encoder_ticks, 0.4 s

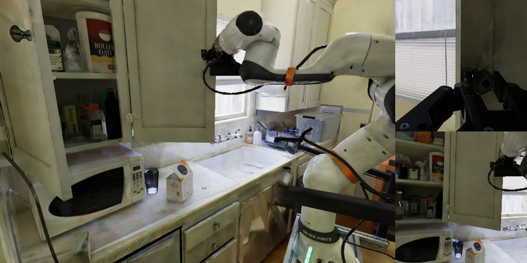R joints -1 -42 16 -121 -62 121 72, 461 -5 719, 72 -67 -18, 68 73 0, 30. Camera 1 806 632, 53 -81 -24, -84 -55 0
2032,1567,2231,676,1346,3430,2871,30

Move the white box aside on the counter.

2029,1570,2241,680,1350,3430,2873,55
